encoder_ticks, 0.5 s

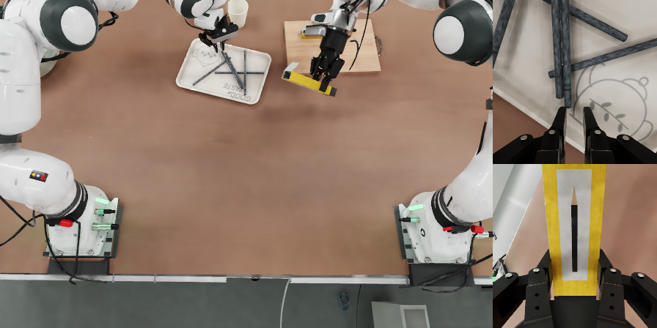R joints 19 44 4 -91 34 84 -97, 385 -187 112, -82 29 -49, 57 44 -70, 45. L joints -13 52 -26 -84 27 129 108, 603 146 33, 0 1 -100, -43 90 1, 20. Camera -222 21 1028, 35 2 -94, 2 -100 -1
2267,2544,2091,1012,2437,3001,940,45,1898,2640,1756,1095,2350,3517,3272,20

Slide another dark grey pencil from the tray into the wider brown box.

2267,2544,2091,1012,2437,3001,940,5,1899,2651,1754,1096,2346,3530,3268,20
